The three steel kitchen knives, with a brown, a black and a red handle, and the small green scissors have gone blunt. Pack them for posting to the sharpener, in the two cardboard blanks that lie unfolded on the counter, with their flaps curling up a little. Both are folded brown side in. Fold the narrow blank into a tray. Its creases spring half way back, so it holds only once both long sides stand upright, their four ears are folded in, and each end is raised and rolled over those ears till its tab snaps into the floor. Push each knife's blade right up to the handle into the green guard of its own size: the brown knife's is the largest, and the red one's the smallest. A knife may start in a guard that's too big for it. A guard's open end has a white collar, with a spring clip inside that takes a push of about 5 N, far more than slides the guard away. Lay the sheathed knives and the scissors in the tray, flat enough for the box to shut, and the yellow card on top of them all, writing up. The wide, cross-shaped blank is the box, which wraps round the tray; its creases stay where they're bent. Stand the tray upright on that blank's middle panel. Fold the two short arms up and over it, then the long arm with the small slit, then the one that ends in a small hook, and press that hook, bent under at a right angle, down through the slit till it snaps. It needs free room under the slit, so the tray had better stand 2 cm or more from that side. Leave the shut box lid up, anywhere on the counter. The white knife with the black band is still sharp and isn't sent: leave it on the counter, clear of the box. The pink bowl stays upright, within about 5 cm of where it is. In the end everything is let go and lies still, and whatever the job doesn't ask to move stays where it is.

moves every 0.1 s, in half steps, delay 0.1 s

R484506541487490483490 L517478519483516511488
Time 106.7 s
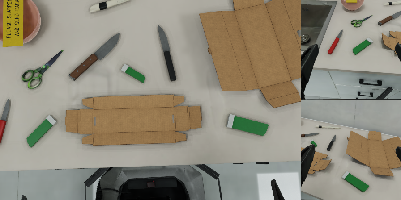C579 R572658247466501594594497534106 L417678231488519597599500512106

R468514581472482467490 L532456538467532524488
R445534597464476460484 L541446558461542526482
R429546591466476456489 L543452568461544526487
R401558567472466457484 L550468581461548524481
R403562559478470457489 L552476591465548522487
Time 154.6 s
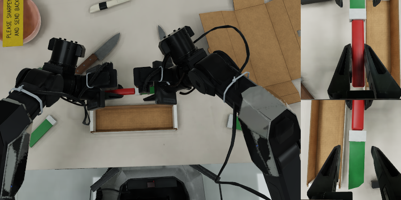C579 R496699296438579495493501600038 L480700295571570504507499400016

R559456525502528494500 L500526464492506500490
R538478532504542492500 L499548430484510499490
R521512527502552492500 L499562408480512501490
R515532529500558492500 L499562408480512499490
R511534529502560494500 L503532442488510497490
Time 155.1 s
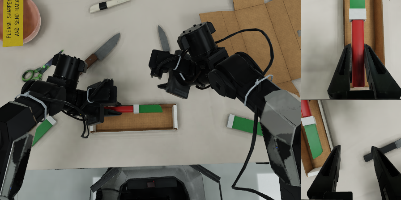C579 R507696304446582517529500596038 L479710283570571493502489401015

R510532531506562498500 L503508478
R510532531508562502505 L504496500
R510534531508560504505 L504496500
R508534530512560509500 L504496500
R508538530513560511500 L504496500
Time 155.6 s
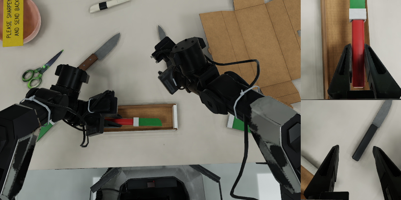C579 R511703315465580549578496562042 L479713278570570488499484401016

R509546528513558513500 L504496500
R508546530515556515500
R503532514510530508500
R496518498
R496506496
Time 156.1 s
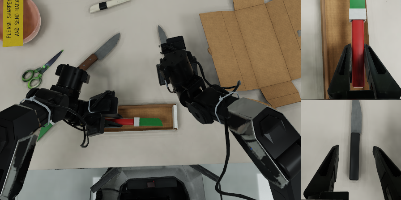C579 R513711322483571569597500524043 L479712277571570488498485401016

R496498498
hold
hold
hold
hold
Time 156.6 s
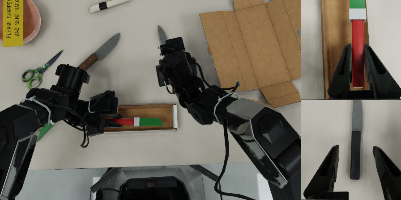C579 R513711321483571569597500524043 L479712278571570488498485401016

hold
L502518500
L504534502
L502530498
L498532494
L498530496
L498528498
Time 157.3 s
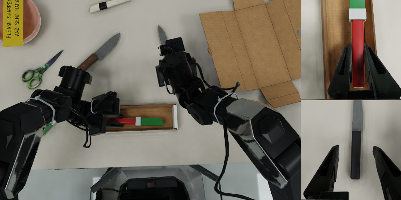C579 R513711321483571569597500524043 L480717278571570489498487401016

L498526496
L498520496
L498518498
L498518498
L496522498
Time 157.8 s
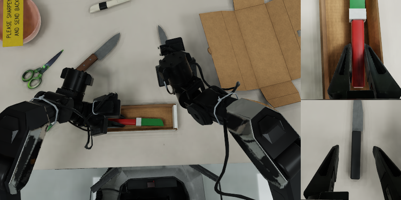C579 R513711321483571569597500524043 L480721279571570489498487401016

L496520498
L498514498
L498508498
L498506498
L496506498
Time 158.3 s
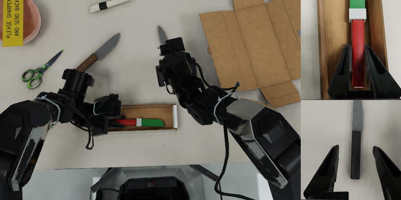C579 R513711321483571569597500524043 L480723278571570489498487401016

L496504498
L498504498
hold
hold
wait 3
L500500502500500502514
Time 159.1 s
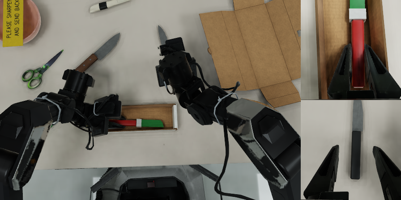C579 R513711321483571569597500524043 L480724278571570489498486401016

L500500506500500502512
L500500504500500500509
L500500504
L498466502
L498432502
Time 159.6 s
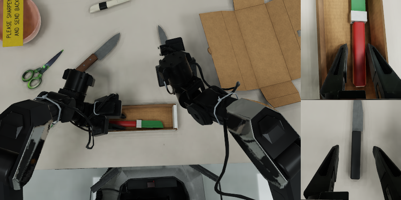C579 R513711321483571569597500524043 L480723278571570488498485401026

L472426505506488504500
L444440505508476506500
L404474493506460508510
L382494490507450510510
L371502484507448510512
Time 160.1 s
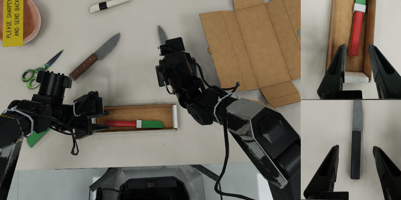C579 R513711321483571569597500524043 L467712278569573504517489402033

L373498484508448506507
L371498486510446504509
L371500486510446502507
L373500486510446498510
L373500486512446497507
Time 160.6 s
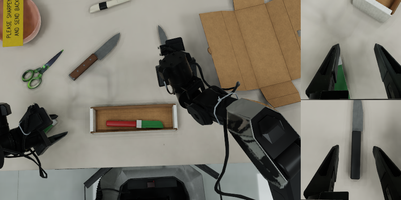C579 R513711321483571569597500524043 L436712275556573539559497419049

L420500490506466498500
L472500493500488500500
hold
hold
hold
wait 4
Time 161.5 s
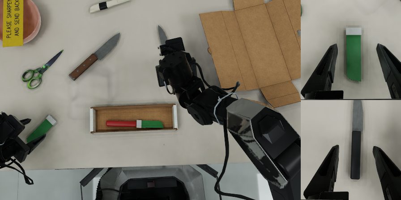C579 R513711321483571569597500524043 L423712273548571551573499432054

R502528504 L500528504
R502556506500502500500 L500556508
R504568502 L502566500
R506570496494502496500 L502558494
R504552498 L500544496
R502542500 L500538498
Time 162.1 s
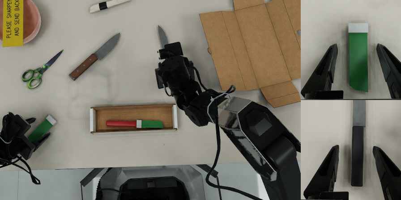C579 R513721322483570569597500523043 L423722275549570552573500432054

R504528500498500500480 L500526496498500500473
R504518500498500500480 L500512496500500502473
R502508500498500500489 L500504498500500502485
R500506500
R500506500
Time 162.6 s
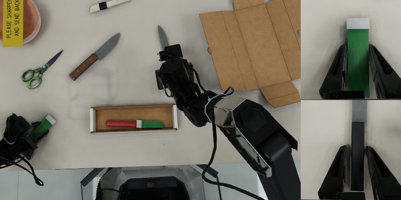C579 R513724322484570569597500523023 L423726275548570552573500432028

R502506500
R502506500
R502504500500500500477 L500502498500500500472
R500502500500500500477 L500500498500500500472
R500500500500500500483 L500502498498500500474
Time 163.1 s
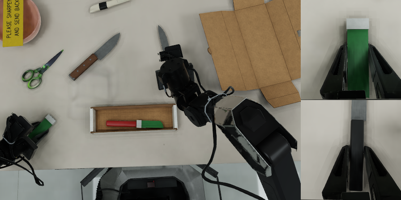C579 R513725322484571569597500523018 L423726275548570552573501432026

R500500500500500500483 L500500500500500500474
R500502500500500500483 L500500498500500500474
R500478500 L500478498
R500456500 L500454500
R506434492498490498490 L513430511502506500490
R508414492498480500490 L527418521504512502490
R517422487496468498490 L570432536504530504490
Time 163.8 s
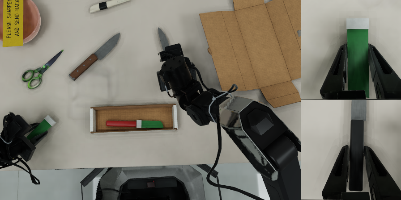C579 R514720320482574565596498529018 L425718274550572549572497431026

R529442483494460496490 L604450547504542506490
R537460476492452496490 L624462552502548504490
R542468470490446496490 L624462550502550500490
R544468470494446498490 L624464552502550498490
R541466472498446502490 L624464552502548498490
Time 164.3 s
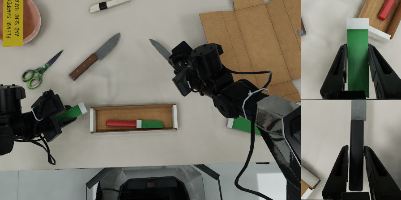C579 R520710313459579545573499568018 L450707284562574528543499410026

R542466470498444504490 L626466552504546496490
R542468470500444504490 L624466552504546492490
R541468474502446508490 L614474540502534492490
R539464474503446512490 L603484529502518496490
R537468476505450514490 L561492513502508498490
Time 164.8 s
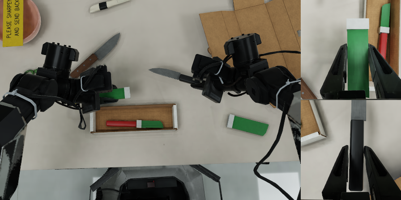C579 R529705303439578514526503597018 L479700294570571506509499400026

R531474478505454514490 L524492507
R501484482502468510490 L498496504
R471490487500480506490 L496496504
R470494491502486504490 L498498504
R484496495502494502490 L498498504
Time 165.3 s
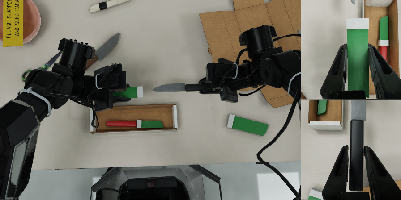C579 R531700298430571496495501600018 L485700295570571504506500400026

L498498502
hold
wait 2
R488498497500500502490
R478498495
R480500495500498504490
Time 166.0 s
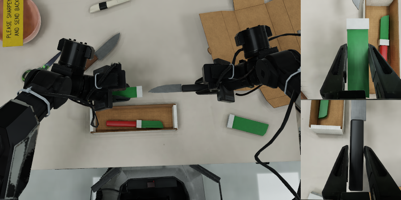C579 R529699298429570496494500600018 L485700295570571504506500400026

R482500495
R484500497
R484500497
R484502497
R480502495
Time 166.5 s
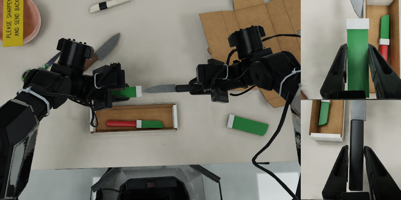C579 R525699298428569496494500600018 L484700295570571505507500400026

R478500495
R482500495 L506498498
R486500493 L508496498
R486500493 L510494498
R486500493 L508496498
R486500493 L508496498
R486500493 L508496498
R486500493 L508496498
R486500493 L508496498
R486500493 L508496498
R486500493 L508496498
R486500493 L508496498
R486500493 L508496498
R486500493 L508494498
R486500493 L508494498
R498500494 L508494498
R510500495 L508494498
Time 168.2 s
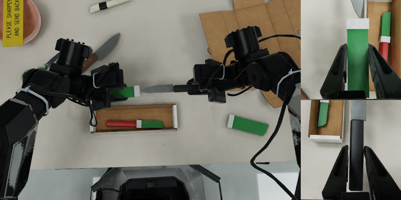C579 R524700298429570496495500600018 L483701295569572505508499400026

R518498495 L508494500
R522498499 L502496502
R516498501 L496500504
R510500500 L486508501
R508500502 L484508501498496504490
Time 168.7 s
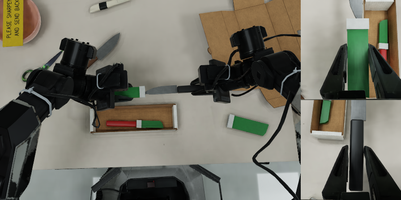C579 R527699297428569494492500600018 L486699295572569504505500400026

R508500502 L488506501
R506500502 L492504502
R506498502 L496504500
R504498502
R504500500
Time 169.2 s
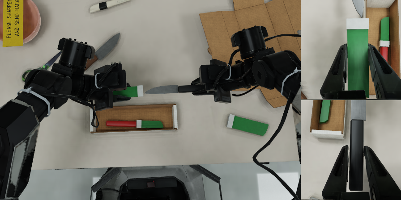C579 R527699297428569495493500600018 L485700295571570504506500400026

hold
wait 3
R500500500502502498490
R500500498502502496490
hold
R496500498
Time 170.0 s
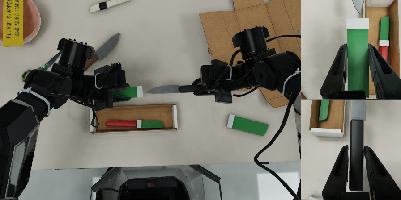C579 R528700297429570496494500600018 L485700295571570504506500400026

hold
hold
hold
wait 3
R492498500
R486498497500502498490
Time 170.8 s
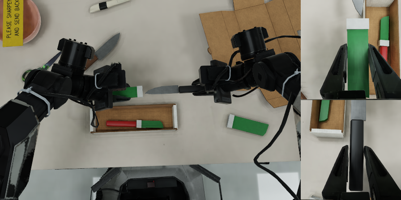C579 R527700297429570496494500600018 L485700295571570504506500400026

R484498497
R484498497
R486498497
R486500497
R488500499
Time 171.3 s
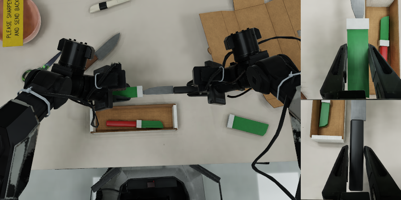C579 R524699297430571497495500600018 L485700295571570504506500400026

R494500500
hold
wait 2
R482502501 L516500501
R468502498 L530500501
R470500497 L530500501
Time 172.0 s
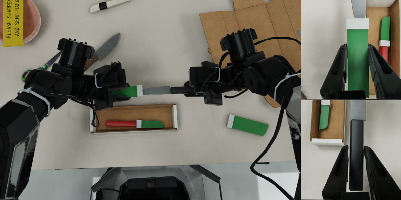C579 R522699297431572497496500600018 L485700296570571505509499400026

R468500494 L538494498500506496490
R468500492 L538494498502506496490
R472502495 L530496501
R476502495 L526498501
R484502495 L520498501
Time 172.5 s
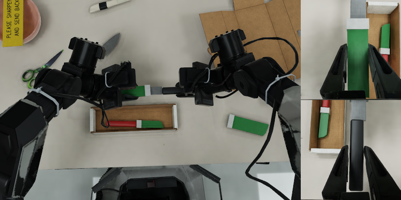C579 R516699296430572498496499600018 L490700296570571504507499400026

R484502495 L520498501
R480500495 L522496501
R476500495 L526498501
R480500495 L522498501
R488502495 L516498501
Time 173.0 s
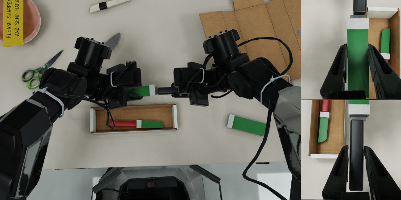C579 R514699296431572498496499600018 L493700296570571504507499400026

R492502496 L510498500
R492500496 L508498500
R494500496 L508498500
R494500496 L508498500
R494500496 L508498500
R494500496 L506496500
R494500496 L506496500
R494500496 L506496500
R494500496 L506496500
R494498496 L506496500
R494498496 L506496500
R494500496 L506496500
R494500496 L506496500
R494500496 L506496500502500500520
R494500496 L506496500502500500520
R496500496 L504496498500500500516
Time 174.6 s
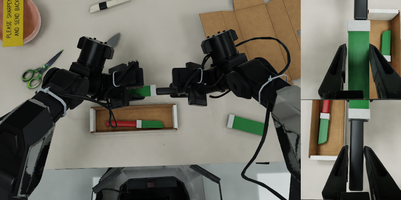C579 R512699295430571496494500600018 L495700296571571505507500400036

R510502506 L490506498
R510502508 L488504499
R508500506 L492502502
R504500502 L494502500
hold
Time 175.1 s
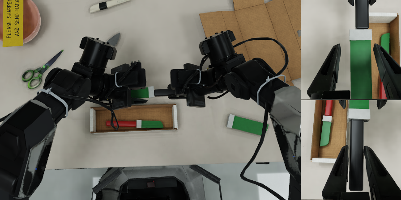C579 R512699295430571496494500600018 L496699296571571504506500400045

hold
L472476499
L444450497
R475524479508502500490 L421462522504482500500
R450548459516504501490 L414488542504468502500
R435560433516500501490 L405532551500456504500
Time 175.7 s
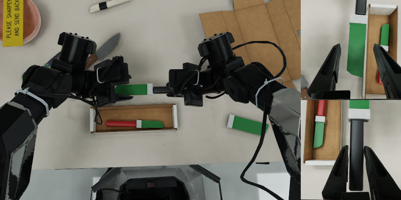C579 R509702295430571502498495600018 L484693298570571510514500401045

R435558431516500503490 L403556559498450506500
R462532458510500502490 L401560559500448504500
R485512477 L403558559502448500500
L403562559502448496500
R498496502 L403564559502448496500
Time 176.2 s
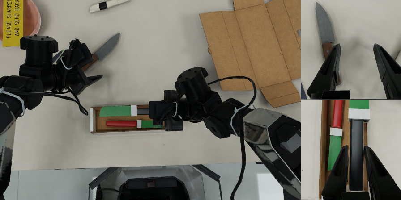C579 R500712285430571508498487599018 L461705314558572539556500417045

L440542533502470498500
L480518507500492500500
hold
L506496500
L504496500
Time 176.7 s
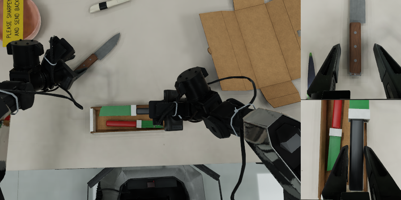C579 R500712285429570508498487599018 L450713319550571549571499429045

L504496502
L502498502
hold
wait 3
R500512498
R500526494
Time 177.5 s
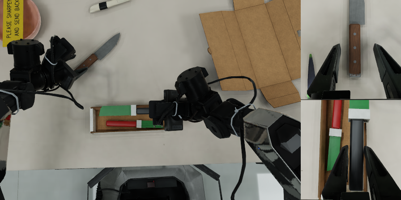C579 R500712285429570508498486599018 L450712320550571549571499429045

R500524494
R502530492
R502528496
R502528496
R502530496
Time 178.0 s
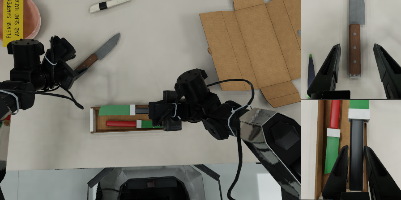C579 R499715285428569510499485599018 L450712320550571549571499429045

R502522498
R502520498
R504522498
R504528496
R506528494
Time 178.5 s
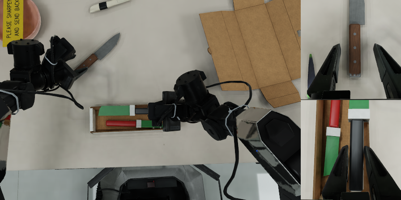C579 R499717286428568510499484599018 L450712320550571549571499429045

R506526492496498496490
R506524490494498496490
R506524490494500494490
R506524490494500494490
R508524490494500494490
